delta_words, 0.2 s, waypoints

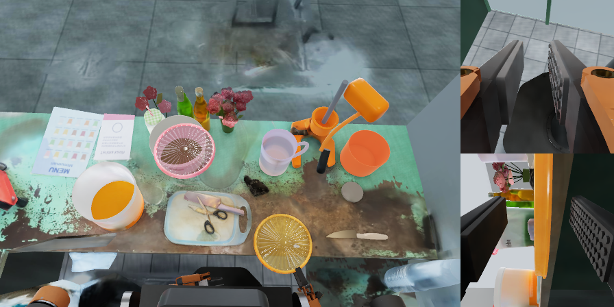R 281 1282 119, -36 1 93, 1 100 0, 47. L -22 1321 81, 69 71 17, 24 -1 -97, 18. Camera 1291, 2 90 44, 100 -2 0

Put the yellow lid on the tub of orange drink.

R left 3 away 8 tipaway 0 open 1 L right 0 open 1
